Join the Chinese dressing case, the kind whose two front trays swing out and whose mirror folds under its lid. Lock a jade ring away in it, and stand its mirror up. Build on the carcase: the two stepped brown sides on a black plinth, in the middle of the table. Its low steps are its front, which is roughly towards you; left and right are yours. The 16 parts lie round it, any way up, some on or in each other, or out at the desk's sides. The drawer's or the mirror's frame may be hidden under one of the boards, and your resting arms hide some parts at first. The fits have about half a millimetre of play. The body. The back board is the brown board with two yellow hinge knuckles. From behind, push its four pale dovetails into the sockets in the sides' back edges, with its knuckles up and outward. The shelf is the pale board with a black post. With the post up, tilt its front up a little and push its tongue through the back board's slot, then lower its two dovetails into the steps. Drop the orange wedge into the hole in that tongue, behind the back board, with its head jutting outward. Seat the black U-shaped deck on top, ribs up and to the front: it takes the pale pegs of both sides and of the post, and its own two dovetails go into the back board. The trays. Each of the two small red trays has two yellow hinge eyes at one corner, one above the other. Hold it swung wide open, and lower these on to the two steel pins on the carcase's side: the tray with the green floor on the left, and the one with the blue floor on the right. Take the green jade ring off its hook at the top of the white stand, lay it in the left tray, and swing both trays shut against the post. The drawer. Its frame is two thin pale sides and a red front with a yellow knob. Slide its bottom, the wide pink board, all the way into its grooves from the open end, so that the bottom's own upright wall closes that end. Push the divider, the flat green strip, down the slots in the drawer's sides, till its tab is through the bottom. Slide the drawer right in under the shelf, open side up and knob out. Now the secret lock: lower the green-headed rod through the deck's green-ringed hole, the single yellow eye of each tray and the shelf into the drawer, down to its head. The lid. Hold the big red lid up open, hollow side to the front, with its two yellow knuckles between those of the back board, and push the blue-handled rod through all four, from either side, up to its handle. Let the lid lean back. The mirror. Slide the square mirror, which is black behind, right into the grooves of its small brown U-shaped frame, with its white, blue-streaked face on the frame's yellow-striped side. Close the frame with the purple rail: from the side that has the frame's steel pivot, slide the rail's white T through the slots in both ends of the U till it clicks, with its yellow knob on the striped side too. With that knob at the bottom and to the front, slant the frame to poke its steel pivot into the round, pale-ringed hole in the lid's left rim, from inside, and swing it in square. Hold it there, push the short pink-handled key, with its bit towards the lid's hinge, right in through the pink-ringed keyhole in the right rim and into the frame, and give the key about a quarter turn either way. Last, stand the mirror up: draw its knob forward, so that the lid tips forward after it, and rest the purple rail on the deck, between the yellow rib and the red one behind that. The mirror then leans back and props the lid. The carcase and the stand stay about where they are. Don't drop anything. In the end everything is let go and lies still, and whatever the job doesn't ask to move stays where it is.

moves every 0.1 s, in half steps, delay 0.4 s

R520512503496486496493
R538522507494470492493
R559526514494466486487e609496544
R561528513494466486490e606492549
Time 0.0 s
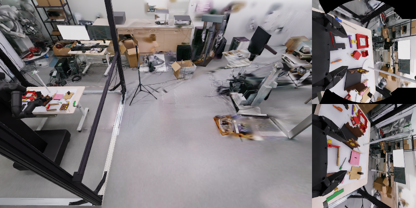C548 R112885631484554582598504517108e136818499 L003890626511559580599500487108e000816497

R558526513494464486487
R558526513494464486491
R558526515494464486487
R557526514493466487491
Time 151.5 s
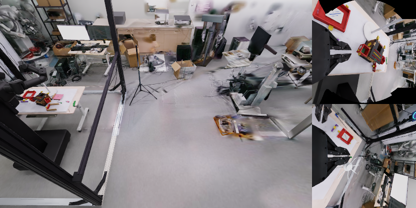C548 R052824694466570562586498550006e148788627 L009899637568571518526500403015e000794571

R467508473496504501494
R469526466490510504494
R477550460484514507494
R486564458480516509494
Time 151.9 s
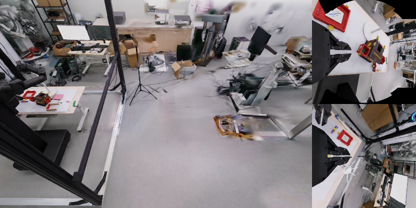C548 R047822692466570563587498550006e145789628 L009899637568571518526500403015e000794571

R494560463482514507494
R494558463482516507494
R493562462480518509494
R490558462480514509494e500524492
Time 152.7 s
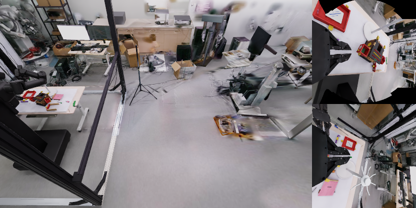C548 R041841678470580552594516528007e140801626 L009899637568571518526500403015e000794571

R491562460482518510494e500528486
R494556463483514509494e501520490
R496556462482514507494
R496560462480518509494
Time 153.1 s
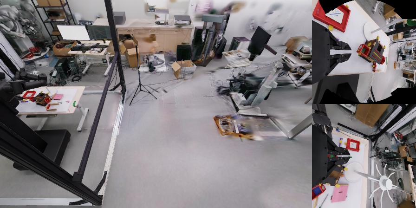C548 R041853672472585545596526511007e140808623 L009899637568571518526500403015e000794571

R494558463482516507494
R493558462482516507494
R493560462480518509494e497526483
R494556463482516507494e499518487
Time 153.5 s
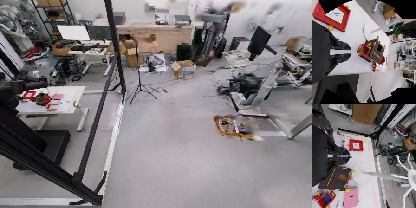C548 R040863666472588539595531498007e139813621 L009899637568571518526500403015e000794571

R496558465482516507494
R494558466480516509494
R496556465482514507494
R497532477490510504494
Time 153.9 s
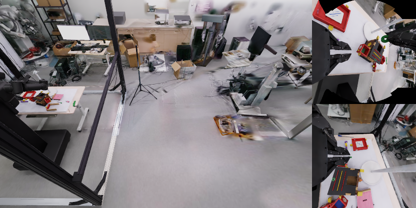C548 R039874659471591531592535483007e139819617 L009899637568571518526500403015e000794571

R496524482492508503494
R496524484492508503494e499506496
R497526483492508503494e499504496
R500522486494506503494
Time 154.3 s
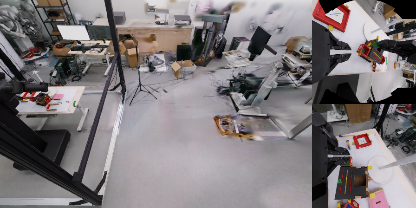C548 R038883653469592524588537470007e138824613 L009899637568571518526500403015e000794571

R499518490494506503494
R500518489493504501494
R499514490494504503494
R497512492496504501494
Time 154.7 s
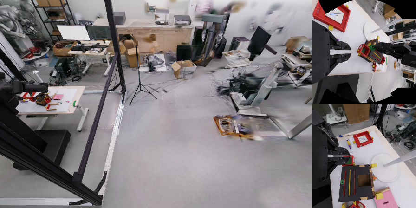C548 R037887651468592521585538464007e138825612 L009899637568571518526500403015e000794571

R497512492496506501494
R499508493
R499504496e501496504
Re501492507
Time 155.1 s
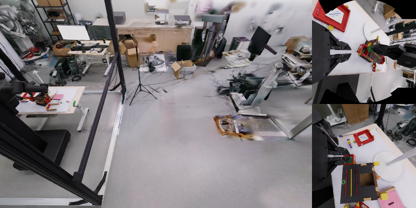C548 R037891649467593519584538460007e138827611 L009899637568571518526500403015e000794571

hold
hold
hold
hold
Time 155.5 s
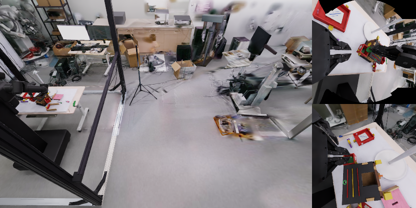C548 R037892648467593518583538458007e138827611 L009899637568571518526500403015e000794571

R499508499499492501494
R496518499499486501494
R500524503499484499494
R499524501499484499494
R499522501499484499494
R496522499499482499494
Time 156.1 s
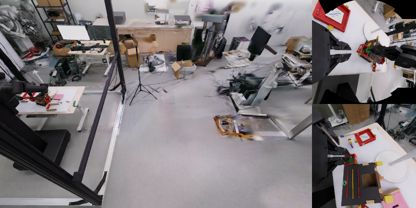C548 R036894647465592515585538464007e138826612 L009899637568571518526500403015e000794571

R493520501500490500494
R494520506
R497512500
R496512499
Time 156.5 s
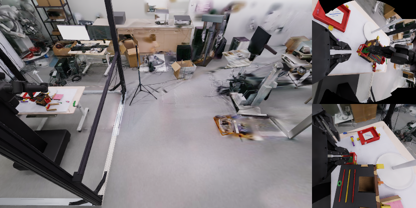C548 R035898647464593510589537473007e137825613 L009899637568571518526500403016e000794571

R494514500
R496514499
R496514499
R493514499
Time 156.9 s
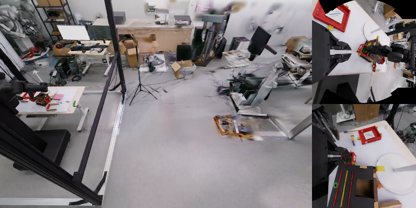C548 R034900648464593510589538474007e136824613 L009899637568571518526500403016e000794571

R493514499
R496510499
R499506499
hold
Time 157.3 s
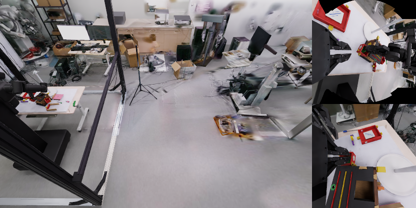C548 R033903648464593510589538474007e135825613 L009899637568571518526500403016e000794571

hold
hold
R500500500500500500514
R500500500500500500507
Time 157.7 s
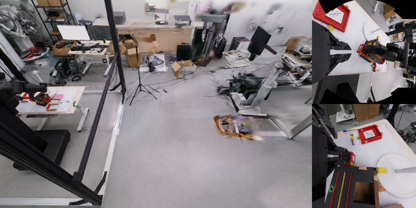C548 R033904648464593510589538474007e134825613 L009899637568571518526500403016e000794571

R500500500500500500505
hold
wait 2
R506488497 L516500524500500500495
R510478496 L534498548497502500495
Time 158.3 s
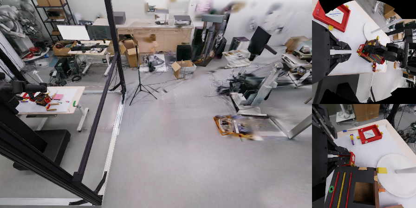C548 R033904648464593510589538474008e134825613 L009899637568571518526500403016e000795572

R511470497 L550492563497504500500
R508478503 L534492548
R507476504 L534492545500502500500
R510472501 L538498552496502501500
R510466504 L551492565497504500500
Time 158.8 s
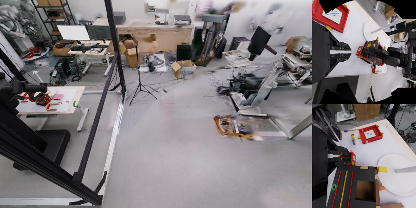C548 R034901646464593509589537474012e136825613 L013899643568572516525498403012e000798576

R507474504 L534492548
R510474504 L535502541500502500489
R513470501 L545516542497502500489
R516466504 L560516548499502499494
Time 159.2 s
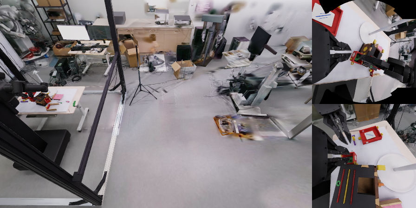C548 R036896646464593510589537474012e139824613 L021899654567573513524496403012e000803585

R538478507500494508500 L551522534e538540530
R562490508499488516500 L542530520e535538518
R578498515497490514500e578482467 L538536507
R574496514497490514500e566482467 L523522503
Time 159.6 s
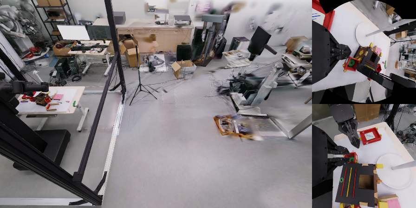C548 R038892646464593509589537474012e143822612 L028901661567573512523495403000e000808591

R574500511497490517500 L508506500
R581502512499490516500
R557502511499494507500
R554500514499494507495
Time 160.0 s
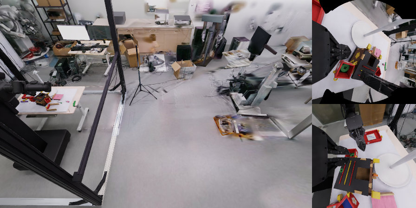C548 R050891646452588503586547482012e155818609 L035907664567573512523495403000e000814595

R558496510499488516495
R582502520499490516500
R557500517500494508500
R554506520501494507500
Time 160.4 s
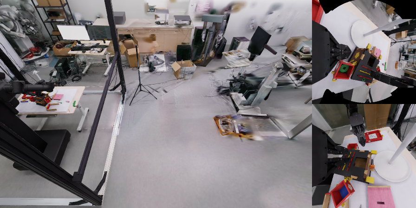C548 R061891646444583497582555488011e164813604 L035907664567573512523495403000e000814596

R558508515501490513500e501498499
R576514525501490510500e499500501
R559524528501492507494
R541534530506494503494
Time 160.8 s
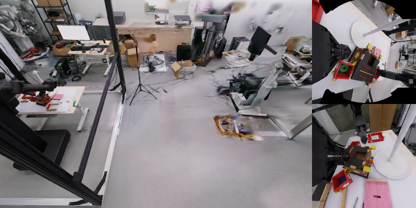C548 R073892647437577491577563494006e168810603 L035907664567573512523495403000e000814596

R527530527507494501500
R520522523504496501500
R511510517
R499510507
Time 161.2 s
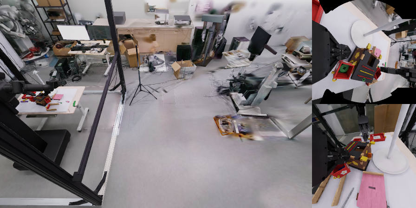C548 R086898651434574488574567500000e167810604 L035907664567573512523495403000e000814596

R490514501
R487516501
R490516501
R493514501503500500500
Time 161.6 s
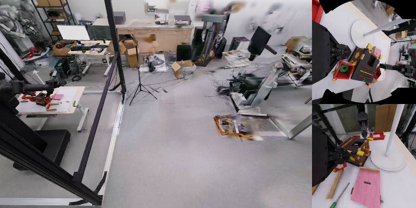C548 R088902654433574489574567503000e164812607 L035907664567573512523495403000e000814596

R492512500
R490512499
R492510500
R493504501
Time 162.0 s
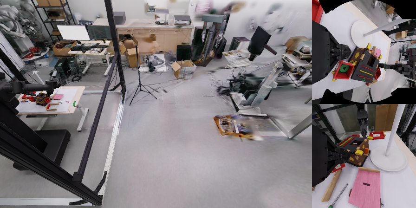C548 R087905654433574489574567503000e162813607 L035907664567573512523495403000e000814596

R494500503
R494498503
R494496503
R494496503
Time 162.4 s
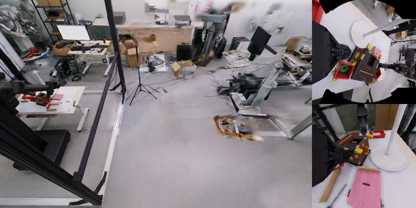C548 R086907654434574489574567503000e162814607 L035907664567573512523495403000e000814596

R494496503
R494496503
R494496503
R494496500
R496498501
R496496501
R496496501
R496498501
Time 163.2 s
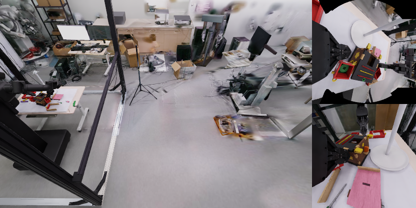C548 R086907654434574489574567504000e162814607 L035907664567573512523495403000e000814596

R508496483
R521494465
R530496450 L496498482
R532502450 L490498462
R518502448 L484500451
R510502445 L486502449
